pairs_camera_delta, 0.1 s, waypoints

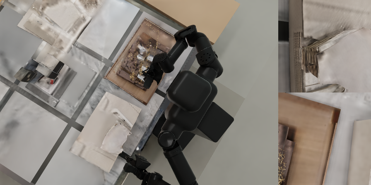R 58 -75 1279, -22 44 87, -92 -38 -4, 0. L -87 491 1220, -57 -24 79, 50 -86 10, 0. Camera 1386, 1 -10 -99

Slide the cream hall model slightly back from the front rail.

R: position x=-3 y=+24 z=+2 rotation rx=+0.7 ry=+1.0 rz=+0.6 | L: position x=+0 y=-1 z=+0 rotation rx=+0.0 ry=-0.1 rz=+0.0
